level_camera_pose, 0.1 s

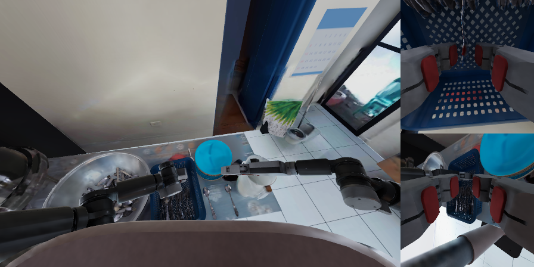R 120 630 280, -73 64 25, 68 70 20, 32. L -156 919 339, -4 98 21, -99 -1 -12, 39. Base. Head 0 50. Camera 943, 0 77 63, 100 0 0
R530657320427564525568570520032 L461730335496598521401499488039 B500500500 E500500

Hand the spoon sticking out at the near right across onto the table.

R530658320427564525568570520032 L461730335497598521401499488037
